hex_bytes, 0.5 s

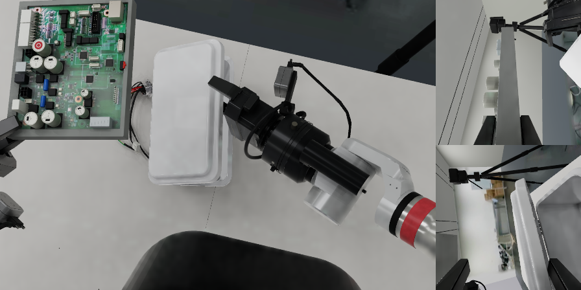R 5 846 232, -79 23 57, 15 97 -18, 85. L -266 691 151, 87 -11 48, 13 99 -1, 25. Camera 1075, 0 98 18, 100 0 0

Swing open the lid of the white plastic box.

77C70888178D8147F90127E47AE7C7800800800FFF
